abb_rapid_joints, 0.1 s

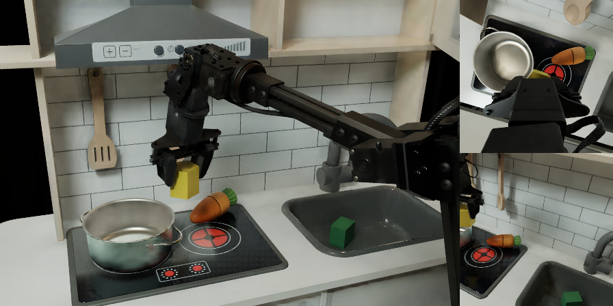R joints 23 16 -25 -3 84 9, 373 147 120, 26 7 -96, 24 -97 -1, 38. Camera -198 325 381, 85 -37 -37, -39 -92 2
MoveAbsJ [22.8,16.2,-25.4,-2.9,83.9,8.7], vmax, fine, tool0;
g_MoveTo 37.7;

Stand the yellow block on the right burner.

MoveAbsJ [17.5,13.4,-14.2,-3.8,75.7,9.9], vmax, fine, tool0;
g_MoveTo 0.0;
